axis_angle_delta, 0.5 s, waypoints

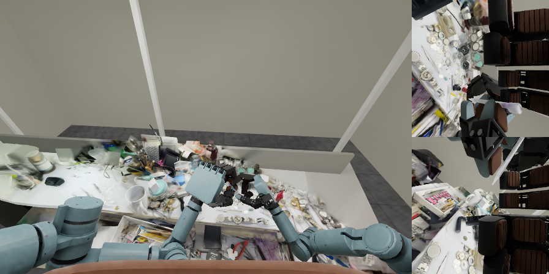R 422 -100 235, -16 89 -42, -96 -24 -12, 14, tips -73 -80 102, -70 -101 105, -48 -113 105, -14 -81 61, 5 -92 52. L 422 -88 288, 27 -56 -79, 90 -15 41, 6, tips -71 86 96, -66 100 99, -43 107 97, -12 83 62, 8 92 53. Base. Camera 57 0 794, 78 1 -63, 1 -100 -1

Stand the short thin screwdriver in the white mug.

right position: 0.1 -0.1 0.0; rotation: -0.34 -0.67 -0.65 0.1; gripper: 2.9; thumb: 0.0 0.3 0.3; index: -0.4 -0.9 0.5; middle: -0.4 -1.1 0.5; ring: 0.0 0.0 0.0; little: 0.0 0.0 0.0
left position: -0.1 0.4 0.7; rotation: 0.84 0.02 0.54 0.1; gripper: 0.5; ring: 0.0 0.0 -0.1; little: 0.0 0.0 0.0
base: 0.0 0.0 0.0
